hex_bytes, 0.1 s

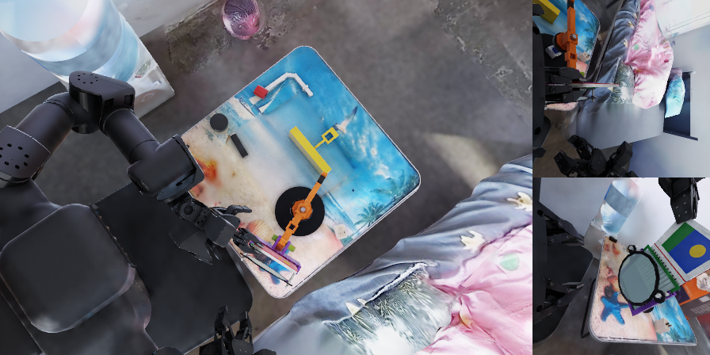R -87 1348 -189, -6 49 87, 72 62 -31, 59. L -26 1191 -18, 73 53 -43, -54 6 -84, 8. Camera 1497, 0 99 12, 100 0 0

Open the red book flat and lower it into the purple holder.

8008008008008008006D67BF80182B800800800FFF
